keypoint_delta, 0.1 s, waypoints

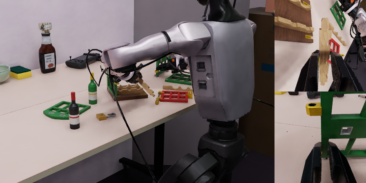R 96 421 1550, -84 26 48, 50 1 87, 10. L 5 376 1230, 42 49 76, 69 -72 9, 15. Camera 466, 0 32 95, 100 0 0

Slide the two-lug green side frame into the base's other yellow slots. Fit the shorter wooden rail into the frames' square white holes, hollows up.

R500483496505501508495501491 L498502508468463530494445533
